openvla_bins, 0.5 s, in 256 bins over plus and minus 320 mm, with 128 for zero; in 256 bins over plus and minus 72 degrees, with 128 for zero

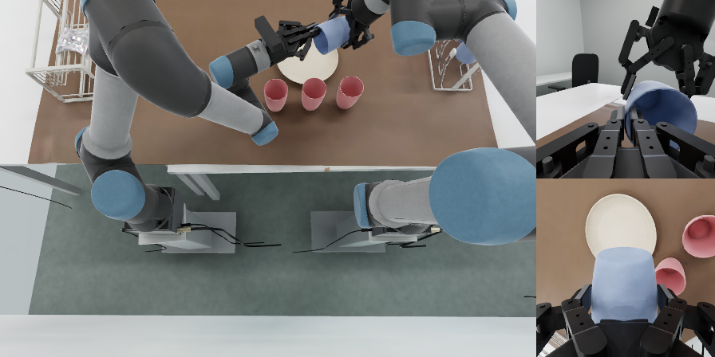R 193 -402 828, -33 2 95, 46 88 14, 70. L 124 -405 829, 87 -47 14, 49 84 -23, 6. Camera 973, 0 -26 -97

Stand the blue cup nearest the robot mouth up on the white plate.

131 128 120 128 128 128 254 128 128 128 128 128 128 1
